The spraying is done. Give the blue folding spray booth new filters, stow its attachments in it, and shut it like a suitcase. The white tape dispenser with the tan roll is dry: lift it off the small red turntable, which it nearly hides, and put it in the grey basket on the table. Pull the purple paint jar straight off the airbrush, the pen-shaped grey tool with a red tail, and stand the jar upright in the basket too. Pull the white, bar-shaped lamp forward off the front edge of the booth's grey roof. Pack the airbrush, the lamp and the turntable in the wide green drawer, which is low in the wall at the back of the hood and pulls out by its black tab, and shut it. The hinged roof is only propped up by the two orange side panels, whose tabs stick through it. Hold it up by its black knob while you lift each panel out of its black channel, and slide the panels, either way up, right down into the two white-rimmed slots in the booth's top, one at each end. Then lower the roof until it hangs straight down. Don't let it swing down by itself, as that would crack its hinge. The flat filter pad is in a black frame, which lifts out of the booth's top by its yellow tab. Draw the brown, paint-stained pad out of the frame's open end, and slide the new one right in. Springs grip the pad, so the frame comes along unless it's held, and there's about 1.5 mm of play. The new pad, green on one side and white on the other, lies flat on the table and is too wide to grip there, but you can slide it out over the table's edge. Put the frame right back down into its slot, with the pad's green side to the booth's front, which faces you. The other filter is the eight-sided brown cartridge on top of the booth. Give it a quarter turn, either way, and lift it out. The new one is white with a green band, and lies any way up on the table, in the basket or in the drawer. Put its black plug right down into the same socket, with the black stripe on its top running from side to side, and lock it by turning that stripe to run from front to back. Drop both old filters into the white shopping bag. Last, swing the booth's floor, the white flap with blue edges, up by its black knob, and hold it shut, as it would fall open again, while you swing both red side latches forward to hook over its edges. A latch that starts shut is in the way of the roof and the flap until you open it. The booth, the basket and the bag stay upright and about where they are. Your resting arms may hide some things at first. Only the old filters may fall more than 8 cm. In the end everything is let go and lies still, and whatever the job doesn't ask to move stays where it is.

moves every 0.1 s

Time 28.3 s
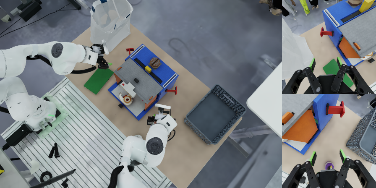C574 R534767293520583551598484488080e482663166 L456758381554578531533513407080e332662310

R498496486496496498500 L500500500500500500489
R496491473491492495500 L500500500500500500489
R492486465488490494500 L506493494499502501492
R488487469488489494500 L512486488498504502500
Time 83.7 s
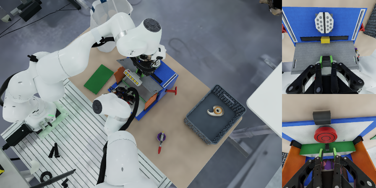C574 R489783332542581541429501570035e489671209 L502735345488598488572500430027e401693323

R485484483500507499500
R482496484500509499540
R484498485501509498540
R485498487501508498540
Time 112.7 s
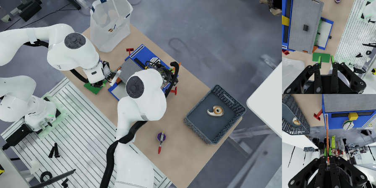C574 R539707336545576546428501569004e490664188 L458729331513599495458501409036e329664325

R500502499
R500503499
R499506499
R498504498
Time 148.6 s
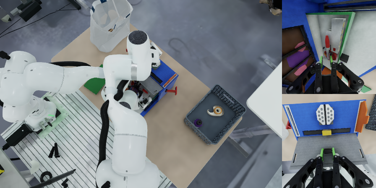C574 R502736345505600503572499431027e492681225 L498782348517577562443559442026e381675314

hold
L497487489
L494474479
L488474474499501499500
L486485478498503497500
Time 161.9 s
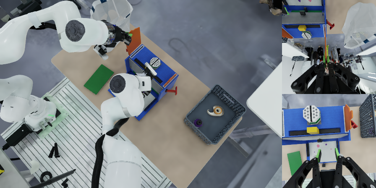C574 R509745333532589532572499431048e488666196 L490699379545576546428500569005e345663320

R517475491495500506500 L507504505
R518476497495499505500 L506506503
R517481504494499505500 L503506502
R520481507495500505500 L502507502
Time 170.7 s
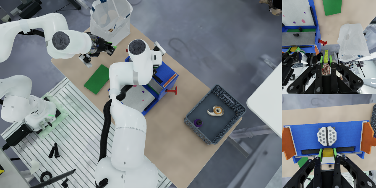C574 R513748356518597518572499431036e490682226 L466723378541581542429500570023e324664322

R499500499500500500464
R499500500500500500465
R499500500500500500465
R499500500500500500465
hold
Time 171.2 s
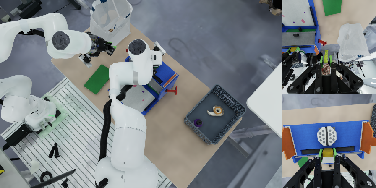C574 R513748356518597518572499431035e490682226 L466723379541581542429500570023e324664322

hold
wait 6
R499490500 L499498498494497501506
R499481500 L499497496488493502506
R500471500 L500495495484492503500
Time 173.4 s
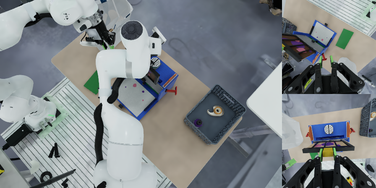C574 R505710350514597522570506428035e489679223 L463717372524594474405528514030e344664325

R481498473505505504490 L500495495483491503500
R490499484503503502490 L501497498490496502500
R491501484503503502490 L501496497490496501500
R490502482505505504490 L501495494485492502500
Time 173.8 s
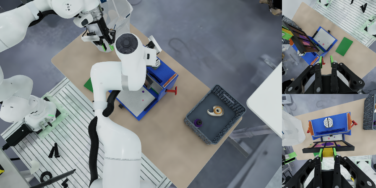C574 R498710343510596526565514425035e488670209 L462716370524588459403526499030e350664326

R485504474507505505490 L498495497482491502500
R487505471507505504490 L500494496483492502500
R492512474507506504490 L501493494483491502500
R493517474508507505490 L500494496483491502500
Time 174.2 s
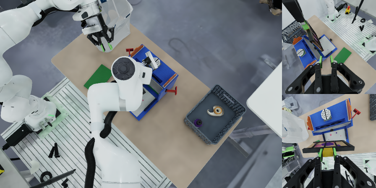C574 R492713332505593535557526422035e488664190 L461714368528576441404519479030e355665327

R494517471509507506490 L500495496483492502500
R494515472509506505490 L501495495484492502500
R497510484506504502490 L501497498490495501500
R498508488505504501490 L500496498491495501500
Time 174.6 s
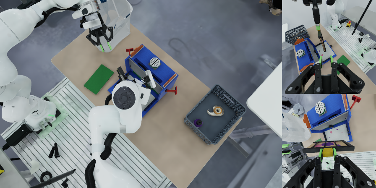C574 R489719322502589545548538421035e489663174 L461712367532564431406511467030e357666328

R499507489505504502490 L500496497490495502500
R499508484505503502490 L500497498490495501500
R500505489503502501490 L501498499493497500500
R500502494502502500490 L501498498495497500500
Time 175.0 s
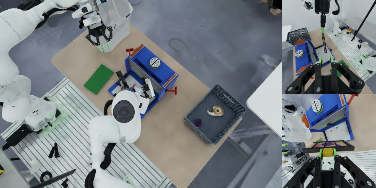C574 R487722317501587549544544422035e489663166 L461711366535557425408505461030e357666329

R501503495503502501490 L501499499495497501500
R501503493503502501490 L501498499495497500500
R501503492502502500490 L501498499496498500500
R501501495502502500490 L500498499496498500500
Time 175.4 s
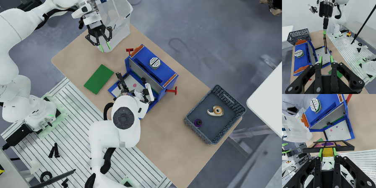C574 R486723315500585552541548422035e489663163 L461711365537553423410501457030e357666329

R501502495502502500490 L501498499496498500500
R502502494502502500490 L500499500496498500500
R502500497
R502498500
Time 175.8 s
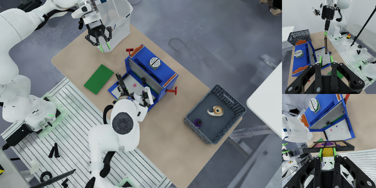C574 R486724313500584554539549422035e488664160 L460710365538550422410499456030e357666329

R503499501
R503499501
R503499501
R503499501
R501499501
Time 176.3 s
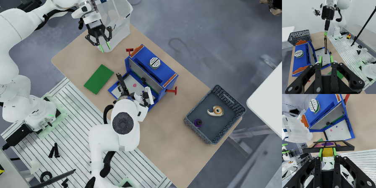C574 R486724313501584554539549422035e488664160 L461710365538549422410500455030e357666329

hold
hold
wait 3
L506507488
L512515477
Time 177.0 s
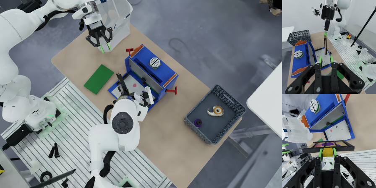C574 R487724313501584554539549422035e488664161 L462712362538549422410499456030e356666329

L514517474500500499500
L511515477
L510515477
L514519472500500499500
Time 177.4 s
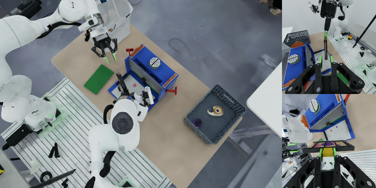C574 R487724313501584554539549422035e488664161 L468719352538549421410500456030e354665327

L510514481
L509512482
L510513478499501499500
L513516473
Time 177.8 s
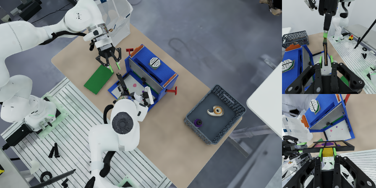C574 R487724313501584554539549422035e488664161 L472725343538547420410500457030e353665326

L513515477
L511513479
L506508486501499500470
L502503495501499500470
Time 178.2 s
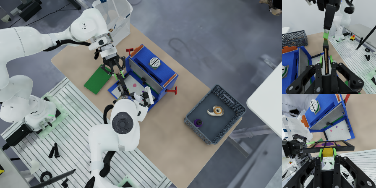C574 R487724313501584554539549422035e488664161 L477730336538548421410500457022e355665325

L498497501500500499474
L498500500500500500482
L499501499500500500491
L500500500500500500494
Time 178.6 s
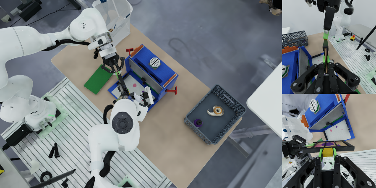C574 R487724313501584554539549422035e488664161 L476729336539547421410501456006e354665325

L500500500500500500494
L500500500500500500494
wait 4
L496495508
L492491515
L487486526
L484484530
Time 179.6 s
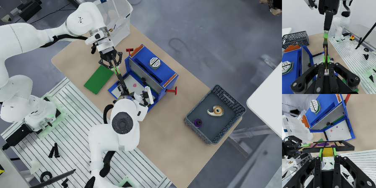C574 R487724314501584554539550423035e488664161 L473725343539547421410501456006e353665326

L485483530
L492490517
L492490517
L490487522
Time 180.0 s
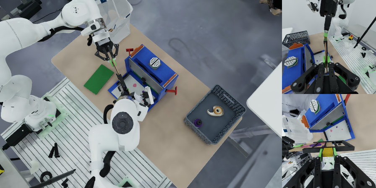C574 R487724313501584554539549422035e488664161 L469720351539547421410501456006e354665327

L484481531
L490488518
L493490515
L491487521
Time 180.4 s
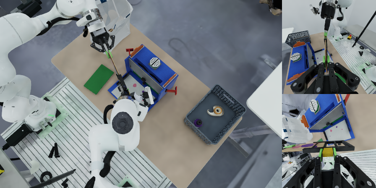C574 R487724313501584554539549422035e488664161 L464715360539548421410500456006e356666328

L485480531
L491488518
L494490515
L491486521
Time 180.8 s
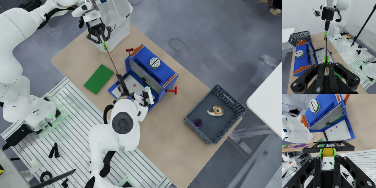C574 R487724313501584554539549422035e488664161 L460709369539548421410500456006e360668331

L485480532
L491488518
L495488516502501500494
L492482524504500500494
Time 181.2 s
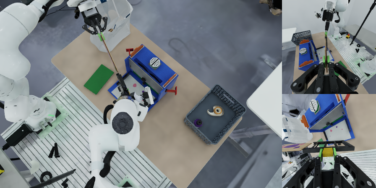C574 R487724313501584554539549422035e488664161 L457705377539548422410501456006e364670334

L488473531510499501494
L494475524515499502494
L502477517519499502494
L501478518519498502494
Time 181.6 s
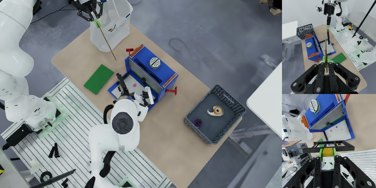C574 R487724313501584554539549422035e488664161 L454694388539564434411509456006e365671336

L498478518518497502494
L499478517518497502494
L500479518518498502494
L500481519518498502494
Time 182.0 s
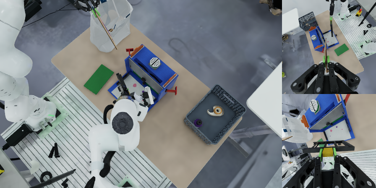C574 R487724313501584554539549422035e488664161 L453683397540582458413520456006e365670335

L500485524519498502494
L500488528519497502494
L498493533517497502494
L498496535517498502494
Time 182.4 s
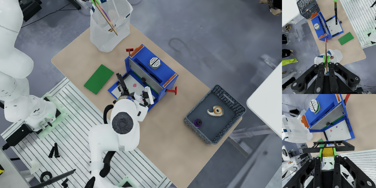C574 R487724313501584554539549422035e488664161 L453678410539591484414530459006e366671335

L499500524511499502494
L500500523510499502494
L499500531513499501494
L499500528512499501494e497498498
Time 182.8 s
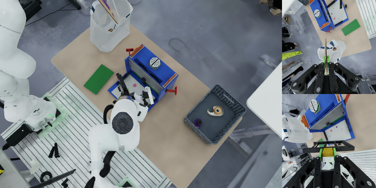C574 R487724313501584554539549422035e488664161 L453678422537593501414535464006e367671335

L499501525512499501494
L498500532514498501494
L499501526511498501494
L500509518508499501494
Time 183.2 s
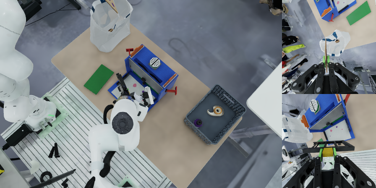C574 R487724313501584554539549422035e488664161 L452679433535592518414539468006e366670333

L499512517508500501494
L500511511505500500494
L499511504
L499511500
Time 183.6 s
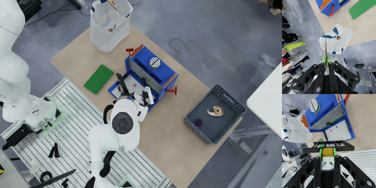C574 R487724313501584554539549422035e488664161 L452683437534591523414540470006e363669331

L500513500
L500510500
L500507500
L500507500
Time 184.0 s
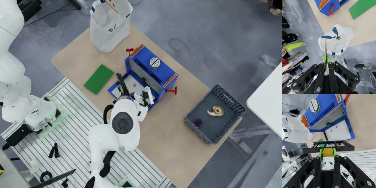C574 R487724313501584554539549422035e488664161 L452687437535591523414541470006e361668330

L500507500
L500507500
L500506500
L500503500
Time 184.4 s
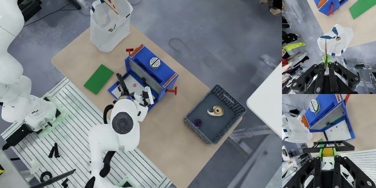C574 R487724313501584554539549422035e488664161 L452690437535591523414541470006e360667330

hold
hold
hold
hold
L500500499500500500540
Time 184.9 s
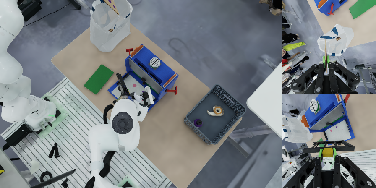C574 R487724313501584554539549422035e488664161 L452690437535591524414541470007e359667330

L500500499500500500540
L500500500500500500540
L500501500500500500532
L500501500500500500524
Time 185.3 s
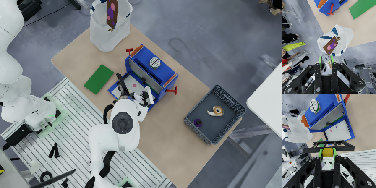C574 R487724313501584554539549422035e488664161 L452690437535591524414541470037e359667329

L500500500500500500515
L500499500500500500507
hold
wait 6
L497505486502505502500
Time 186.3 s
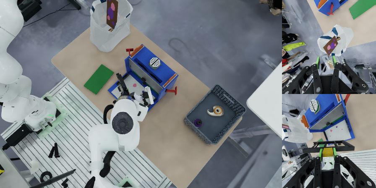C574 R487724313501584554539549422035e488664161 L452690436534591524413540471048e358667329

L494509472503510505500
L494507475503508503500
L493508480503508503500
L494512473503511504500
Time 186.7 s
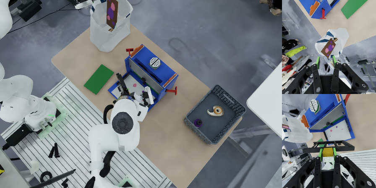C574 R487724313501584554539549422035e488664161 L449694425531592523407535486048e346664328

L495511467503511504500
L492512472504510504500
L494516472504511505500
L497517470503511505500
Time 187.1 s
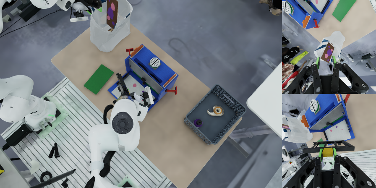C574 R487724313501584554539549422035e488664161 L447698414528593522404529501048e334664328

L495519474503511504500
L495524476503511504500
L497527475504511504500
L499516485503506502500
